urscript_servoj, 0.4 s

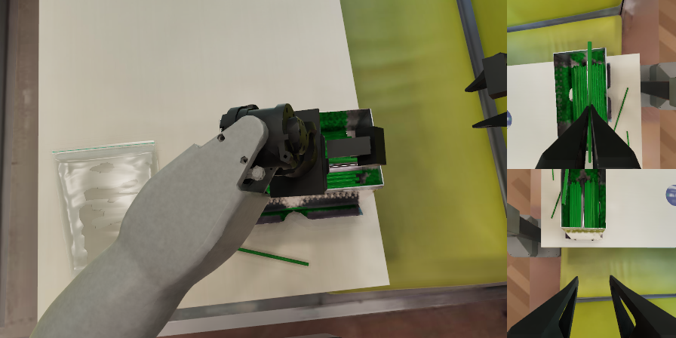R joints -25 -59 30 106 2 -26 77, 529 -266 254, 9 44 -89, 100 -1 9, 48. L joints 24 23 -41 -112 -46 47 90, 482 -32 219, 13 -39 -91, -99 5 -16, 4. Camera 305 96 844, 27 -8 -96, -10 -99 5
servoj([-0.4340, -1.0214, 0.5230, 1.8446, 0.0365, -0.4611, 1.3524]) # right
rq_move(118) # right
servoj([0.4245, 0.4030, -0.7121, -1.9473, -0.8086, 0.8144, 1.5736]) # left
rq_move(244) # left

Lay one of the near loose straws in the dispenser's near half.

rq_move(113) # right
servoj([0.4882, 0.3616, -0.7659, -1.7463, -0.7981, 0.8264, 1.6560]) # left
rq_move(255) # left
